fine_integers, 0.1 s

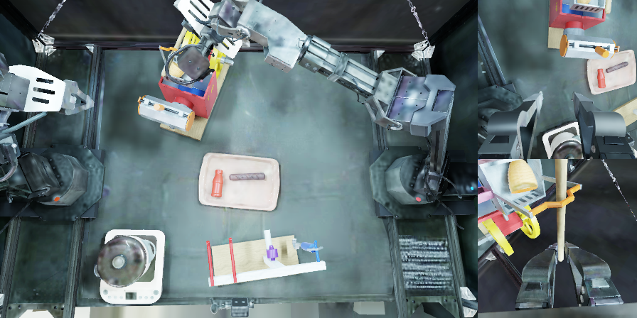R 314 118 269, 44 57 -70, 27 66 70, 8. L 100 301 336, 12 -29 -95, -27 -93 25, 33. Camera -122 33 850, 22 -4 -97, -1 -100 4
31366,11847,26905,6096,25629,10121,794,9985,30086,33626,28350,-3632,2295,3325

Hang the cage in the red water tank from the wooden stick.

31725,11501,27314,6297,25527,10254,0,9981,30090,33627,28337,-3625,2295,3398
